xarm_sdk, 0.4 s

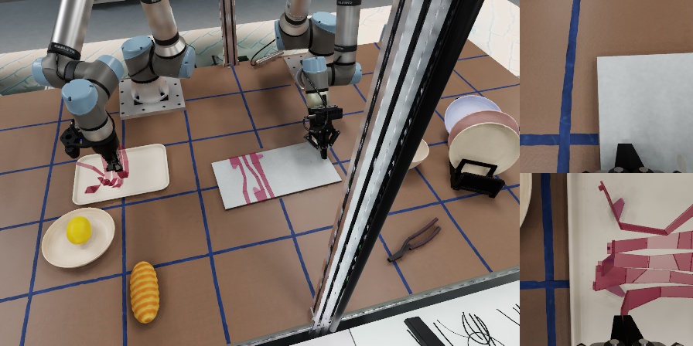R 487 -475 99, -13 1 -99, -99 -1 13, 2. L 529 189 24, 57 0 -82, 0 -100 1, 0. Camera 1324 -241 918, -65 16 -75, 25 97 0
right.set_servo_cartesian([487.4, -474.9, 98.6, 172.5, 0.5, -89.7])
right.set_gripper_position(21)
left.set_servo_cartesian([529.0, 189.2, 23.9, 179.5, -34.9, 0.5])
left.set_gripper_position(0)

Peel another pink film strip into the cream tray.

right.set_servo_cartesian([495.2, -475.0, 74.2, 172.3, 0.4, -89.6])
right.set_gripper_position(0)
left.set_gripper_position(1)
